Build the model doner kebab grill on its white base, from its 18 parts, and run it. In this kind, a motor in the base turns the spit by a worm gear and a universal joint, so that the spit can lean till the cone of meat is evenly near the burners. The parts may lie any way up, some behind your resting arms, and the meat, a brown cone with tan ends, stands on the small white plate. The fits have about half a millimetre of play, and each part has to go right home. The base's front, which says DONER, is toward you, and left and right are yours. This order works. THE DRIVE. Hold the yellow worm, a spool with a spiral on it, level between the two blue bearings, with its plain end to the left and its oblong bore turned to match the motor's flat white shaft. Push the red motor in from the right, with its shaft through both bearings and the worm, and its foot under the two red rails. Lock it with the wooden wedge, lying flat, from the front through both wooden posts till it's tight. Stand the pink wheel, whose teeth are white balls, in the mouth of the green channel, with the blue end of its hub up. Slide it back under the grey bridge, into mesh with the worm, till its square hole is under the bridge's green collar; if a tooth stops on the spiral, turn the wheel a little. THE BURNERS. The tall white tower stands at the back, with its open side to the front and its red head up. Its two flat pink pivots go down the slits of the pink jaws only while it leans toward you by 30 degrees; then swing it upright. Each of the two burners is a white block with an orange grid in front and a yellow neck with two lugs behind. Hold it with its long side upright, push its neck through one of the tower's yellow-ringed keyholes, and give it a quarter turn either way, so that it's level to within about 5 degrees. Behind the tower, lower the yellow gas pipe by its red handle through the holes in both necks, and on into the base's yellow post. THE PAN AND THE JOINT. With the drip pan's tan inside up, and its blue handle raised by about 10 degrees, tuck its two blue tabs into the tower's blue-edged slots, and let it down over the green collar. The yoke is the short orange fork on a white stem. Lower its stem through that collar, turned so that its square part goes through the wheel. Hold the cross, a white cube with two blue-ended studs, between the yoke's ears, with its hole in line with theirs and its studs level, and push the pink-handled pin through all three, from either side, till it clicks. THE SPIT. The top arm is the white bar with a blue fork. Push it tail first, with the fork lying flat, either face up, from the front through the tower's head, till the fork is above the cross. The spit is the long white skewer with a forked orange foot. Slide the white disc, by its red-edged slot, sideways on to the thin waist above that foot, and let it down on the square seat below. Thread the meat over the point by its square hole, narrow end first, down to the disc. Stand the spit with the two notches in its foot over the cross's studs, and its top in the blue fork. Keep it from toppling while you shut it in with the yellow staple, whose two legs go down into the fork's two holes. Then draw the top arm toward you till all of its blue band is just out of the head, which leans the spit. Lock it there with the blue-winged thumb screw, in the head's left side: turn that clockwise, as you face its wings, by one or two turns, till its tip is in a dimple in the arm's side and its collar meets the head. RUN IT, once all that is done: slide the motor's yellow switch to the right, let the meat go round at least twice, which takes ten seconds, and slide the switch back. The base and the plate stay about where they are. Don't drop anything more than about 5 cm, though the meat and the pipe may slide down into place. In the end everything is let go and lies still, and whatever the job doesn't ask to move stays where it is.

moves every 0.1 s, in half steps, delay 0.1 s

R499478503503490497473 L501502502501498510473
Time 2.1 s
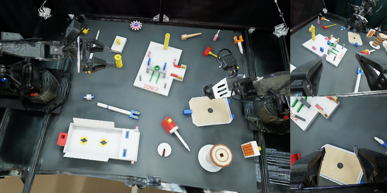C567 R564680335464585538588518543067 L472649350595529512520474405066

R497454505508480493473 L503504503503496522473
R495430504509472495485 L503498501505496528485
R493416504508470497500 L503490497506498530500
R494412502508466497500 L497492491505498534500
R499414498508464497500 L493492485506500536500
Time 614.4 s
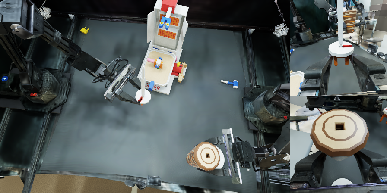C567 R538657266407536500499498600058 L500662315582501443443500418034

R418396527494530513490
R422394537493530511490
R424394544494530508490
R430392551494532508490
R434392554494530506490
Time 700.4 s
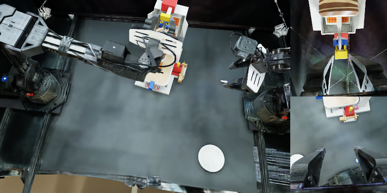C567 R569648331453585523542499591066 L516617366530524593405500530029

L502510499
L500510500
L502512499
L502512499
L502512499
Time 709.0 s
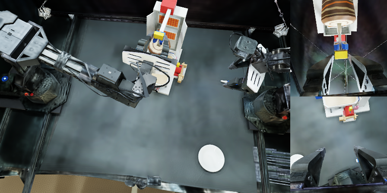C567 R569648331453585523542499591066 L511620351528520594404499529029

L502498470496504499490
L501498470496504499490
L501498470496504499490
L502500476496504501490
L502498476
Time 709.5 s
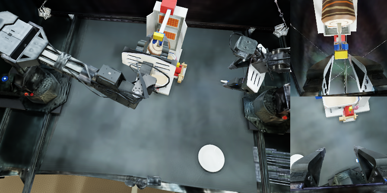C567 R569648331453585523542499591066 L510620350528520594404499528029

L503498478
L504498480
L504498486
L506496492
L505500496
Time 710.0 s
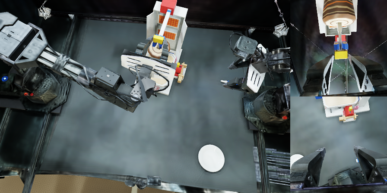C567 R569648331453585523542499591066 L510620348529522593405499530029

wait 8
L500498506
L500500513
L501498515
L501498521
L500500525
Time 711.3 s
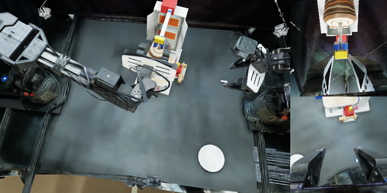C567 R569648331453585523542499591066 L511620347530522593405499531029

L499498528
L497500528
L498500524
L495502523
L494502521
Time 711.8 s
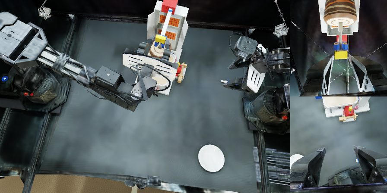C567 R569648331453585523542499591066 L512620348531522592405500532029

L496502520
L495502523
L496502520
L496502514
L500500500500500500490
L500500500
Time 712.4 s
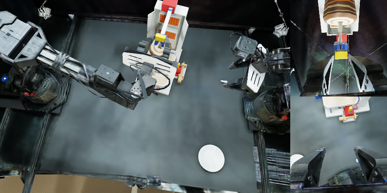C567 R569648331453585523542499591066 L512620349531522592405500532029

hold
hold
L498496501
L498496501
L499496503
L498494507
L499496504
L497496505
L498494507
L498496507
L497496505
L497496505
L497494505
L497494505
L499496504
L499496504
L499496503
L499498503
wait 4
L499500496
hold
L501498496
hold
hold
L499504498
L499506498
L499508498
L500508500
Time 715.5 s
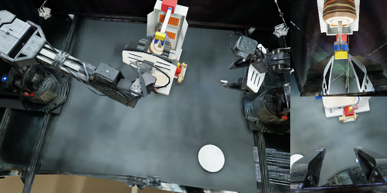C567 R569648331453585523542499591066 L512619350531522592405499532029

L499508498
L500506500
L500506500
L501506497
L500506500
L500504500
hold
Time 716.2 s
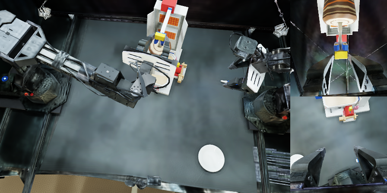C567 R569648331453585523542499591066 L511620350531522593405500532029

L501504497
L501504497
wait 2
L502506499
L501508497
L502508499
L501506497
L500506500
L502506499
L502506499
hold
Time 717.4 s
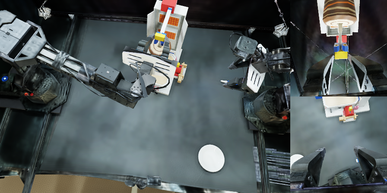C567 R569648331453585523542499591066 L511620350531522592405500532029

hold
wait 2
L499502503501500502516
L500500500500500500516
L500500500500500500513
hold
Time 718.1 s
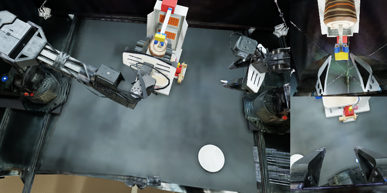C567 R569648331453585523542499591066 L512621349531522592405499532042

hold
hold
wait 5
R506516511501498489466 L488484477496500495500
R512530523504496480466 L477466455492500490500
R513530527504500480479 L475458445492502488500
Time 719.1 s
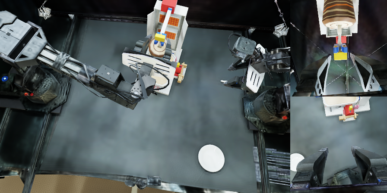C567 R569649332455586523541497591045 L511621348530522593405500531043

R518540534501500472500 L478468472484500482500
R525552538500496462500 L478484503475496477500
R534560545496496457500 L477488520470492472500
R539558546494496458500 L476492523470492472500
R544556542489494460500 L478498522470492472500
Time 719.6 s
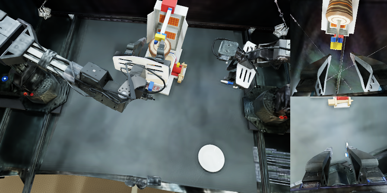C567 R575660340478595523535485593033 L506617344533531589406518528043

R549556539486494458500 L479500520470492472500
R531536523489498474500 L486498515479494482500
R534534518486498477500 L486498515479494482500
R542542520480494473500 L484500514475492477500
R552548523473494471500 L480500515470490472500
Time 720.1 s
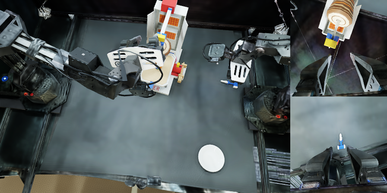C567 R583670346502599514525486596033 L502617347534542584410539518043

R554548518472494472500 L480500515468490473500
R545554508477498480500 L479498513468490473500
R534562501484498489500 L479496511467488471500
R522546497492500494500 L478496510467488471500
R515524493 L478496510467488471500
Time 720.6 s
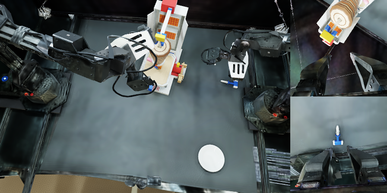C567 R592682350517598499520498598033 L498616349538553576420560498043

R508508493 L479498507468488473500
R508504493 L481498506468488473500
R506502494 L480498504468488473500
R508504493 L478500503468488473500
R504502494 L479502501466486473500
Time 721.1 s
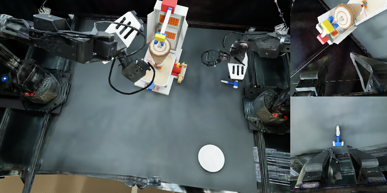C567 R593684350518598498520499598033 L493615350544561566436573475043

L477504501466486475500
L475514500465484478500
L472520499463484479500
L470532498464482480500
L465540497465482482500
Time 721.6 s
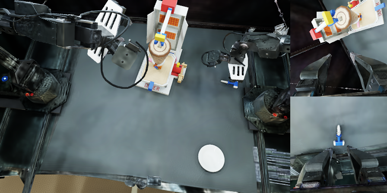C567 R593684349519598497520499598033 L487616349549568555454573449043

L462546494463480485500
L462550494464480487500
L461552492463478489500
L463552489463478489500
L463552489465478489500
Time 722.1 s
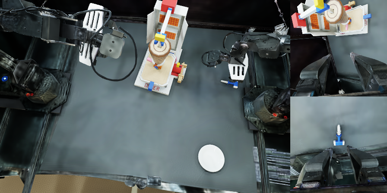C567 R593684349519598497520499598033 L477625348550576543473560425043

L464552487465478489500
L465550484465478491500
L465552484463476491500
L465552484464476493500
L465550484466476492500
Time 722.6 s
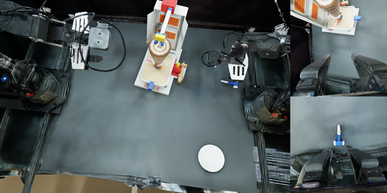C567 R593684349519598497520499598033 L468634345550581531494539408043

L468550481466476492500
L473548482468476494500
L483536487478484497500
L485532488481486500500
L488530489483488499500
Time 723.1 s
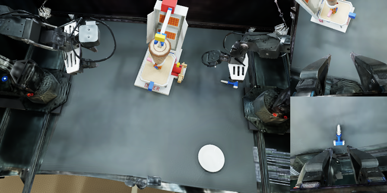C567 R593684349519598497520499598033 L461641342551583521512517402043

L488530489483488499500
L493524492487490500500
L496522493487490500500
L496520493490492501500
L496518495490492501500
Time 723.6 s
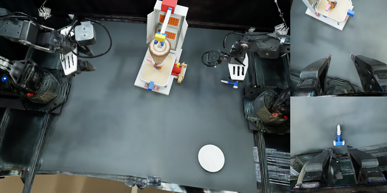C567 R593684349519598497520499598033 L458645341552584516520507402043

L496518495492494501500
L498520494492494501500
L498518494492494501500
L501516496494496502500
L503512497
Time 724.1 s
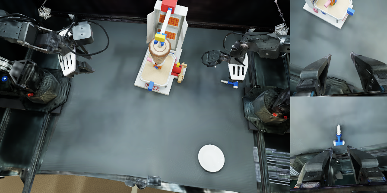C567 R593684349519598497520499598033 L456647340552584514524501403043

L506510498
L504510499
L506508498
L506508498
L504510499
L502506499
L500504500
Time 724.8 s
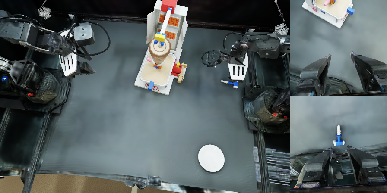C567 R593684349519598497520499598033 L457648340552585513525500403043

hold
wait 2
R506522498
R507538502
R510548499
R510532499
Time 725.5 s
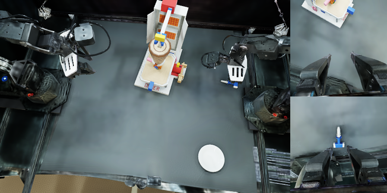C567 R593687349518598498520499598033 L457648340551585513525500403043

R508528499
R510528499
R509524497
R509522497
R509520497
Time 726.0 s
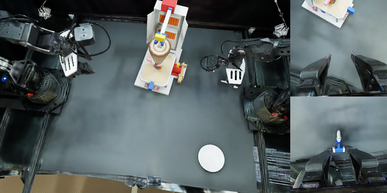C567 R594692349518598498519499598033 L457648340551585513525500403043

R509520497
R510518499
R509514497
R509514497
R509516497
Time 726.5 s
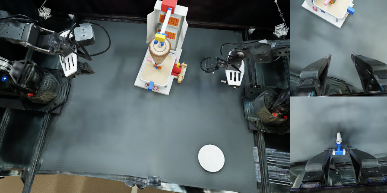C567 R595695349517598498519499598033 L457648340551585513525500403043

R509516497
R508512497
R508508497
R506506498
R507506496
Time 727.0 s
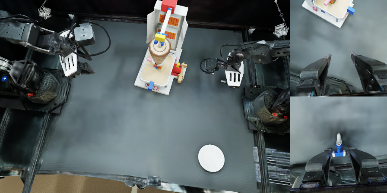C567 R595696349518598498519499598033 L457648340551585514525500403043

R507506496
R508504497
R506504498
R504502499
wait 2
R500500500500500500467
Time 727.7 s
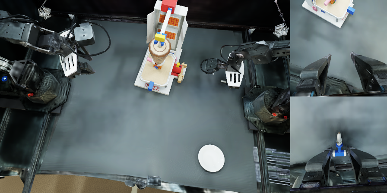C567 R596697349518598497520499598033 L457648340551585514525500403043

R502502499498498501467
R500500500500498500482
R500500500500500500494
R500500500500500500494
R499500498500500500494
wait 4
R489472504501494502494 L501504497492492503479
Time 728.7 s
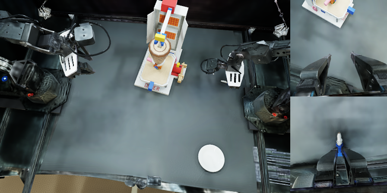C567 R596697349518598497520499598007 L457648340551585514525500403043

R480444509504488505494 L498508494487486504479
R473432515506486506494 L500506494487484504488
R461446517506474504494 L501508496483478506500
R454460522505464503494 L502508493477472508500
R444462523507458502494 L503508491473466509500
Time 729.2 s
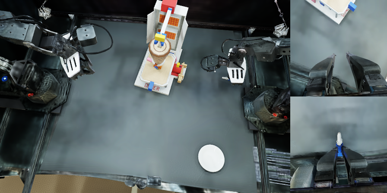C567 R593689350518598500510498600007 L456651338546588510536492407023

R441462524509456501494 L506504487473466507500
R439464520509454501494 L508502487473466507500
R436464522509454501494 L507502489473464509500
R436464517509456501494 L509500489473464509500
R434462516509456501494 L509500489473464509500
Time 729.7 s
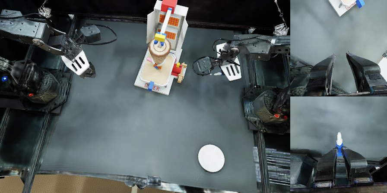C567 R583682354517598511477494597007 L456654335537593502560478423023

R432460512509454503494 L511498488473464509500
R430460511511454503494 L511498488473464509500
R428460505511454501494 L513496487473464509500
R425456504511454501494 L513496487473464509500
R424452500511454501494 L515494489475462508500
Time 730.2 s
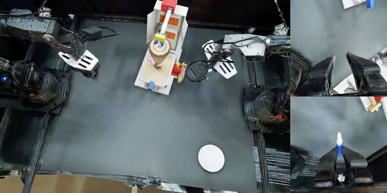C567 R570676356512597522446488583007 L457656332528596492580472447023

R425450498511454503494 L515492489475464508500
R423448492513454502494 L517490488475464508500
R423448490513454502494 L516492490474464511500
R423446484513454502494 L518492490474464511500
R425444483513456502494 L519490494474464511500
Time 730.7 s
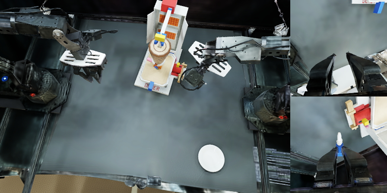C567 R556667354504595532420484558007 L459657329523596481594473477023

R425442479515456501494 L520488491474464511500
R424440475515454501494 L522486490476464510500
R427440470515454501494 L520488491477464512500
R426438468515456501494 L523486492475464513500
R447454475509472503494 L516488497484476508500
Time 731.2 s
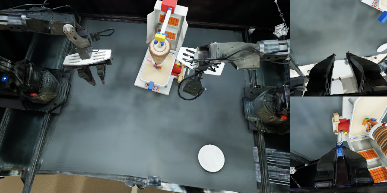C567 R542658349493591541405481526007 L462657327519593470598483508023

R451454472511472501494 L518486498483476506500
R443448468513464500494 L521484495479472507500
R453456474511472503494 L518486498485478505500
R450458470511472501494 L518484498484476508500
R443458468514466497494 L520484497480470509500
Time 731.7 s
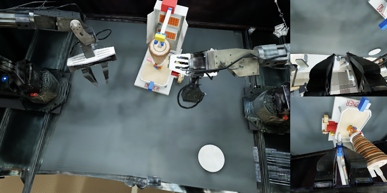C567 R532651343486588545402483503007 L465657326518591462596492528023

R430464460517460494494 L525482500475464513500
R427470457518460492494 L528480501475464513500
R427482459519462487494 L530480502475466513500
R427486459521462487494 L530478501473466513500
R432492460521464487494 L530478502473464513500
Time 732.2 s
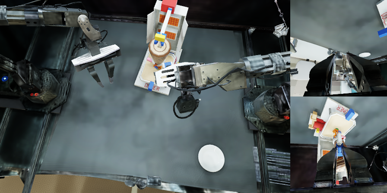C567 R519649336481584550404494474007 L469655326519585451586510550023

R434492459519466487494 L529478505473464513500
R440494461517470488494 L532476506473466513500
R447492461516472490494 L532476506471466514500
R465486476509482497494 L532476508472466516500
R481480487504490501494 L533474510472466516500
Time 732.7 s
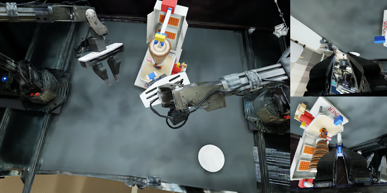C567 R508653328479580556413511453007 L474654326522577440568532566023

R488476496 L534472512471466514500
R491476497 L532472513471468514500
R493476498 L533472516471468514500
R493474498502498506494 L534472518469468515500
R496480499 L535470522469468515500
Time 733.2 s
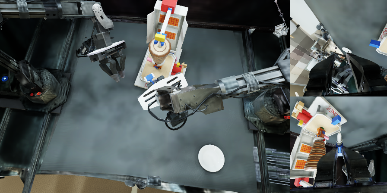C567 R506652327479580557414512451007 L480651329527567431544555571023

R497484497 L533470523469468515500
R499488496 L534468525469468515500
R499490498 L534468527468468513500
R500490500 L533468529468470513500
R500494500 L534468531466470513500
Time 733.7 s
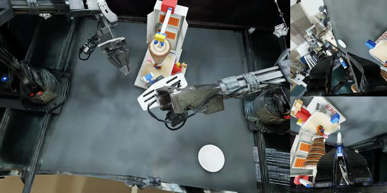C567 R506651327478579557414511450007 L487648333536556425519574564023

R500494500 L534468531466470513500
L534468531466472513500
L534468531468474513500
L531468530470476510500
L520472523479482505500
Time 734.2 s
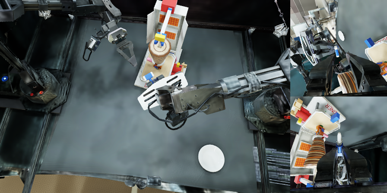C567 R506650327477579557414511450007 L493646339545543422496588547023

L517478507487488500500
L517484494493494498500
L517486488493496498500
L514490485493498498500
L512486485495498497500
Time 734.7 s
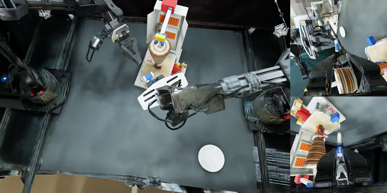C567 R506650327477579557414511450007 L496646340549539422491591540023

L511486488
L510488486496498499500
L510490486496496499500
L509488489495496497500
L506486492
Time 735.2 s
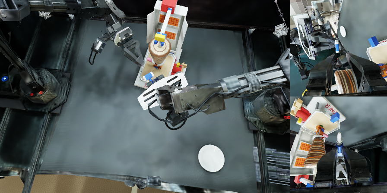C567 R506650327477579557414511450007 L498646338550538422490592539023

L502488493
L500488494
L497488492
L498488494
L499488496
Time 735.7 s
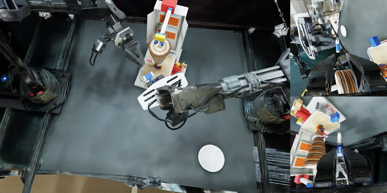C567 R506650327477579557414511450007 L499646338551538422490592538023

L499490496
L499494498
L497494497
L499496498
hold
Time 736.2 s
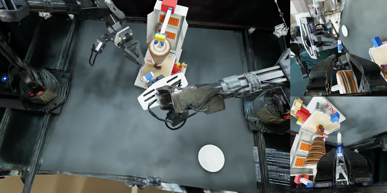C567 R506650327477579557414511450007 L499645338551536422491592537023

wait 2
L509506484503500501500
L516508473
L519510468
L514510478
L511512484
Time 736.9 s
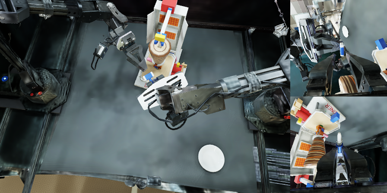C567 R506650327477579557414511450007 L501645333550537422491592538023

L511514490
L513516489
L511518488
L511516488
L508514491
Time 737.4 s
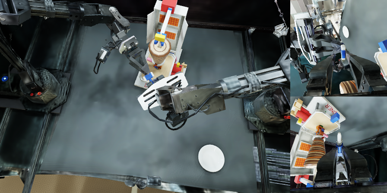C567 R506650326477579557414511450007 L503646330551537422491592538023

L508512493
L508514493
L505512496
L504510501
L503510501
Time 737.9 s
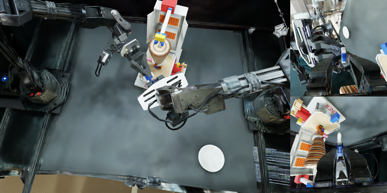C567 R506650326477579557414511450007 L504647328551537422491592538023

L503510501
L503510501
L501510502
L501506502
L500504500
hold
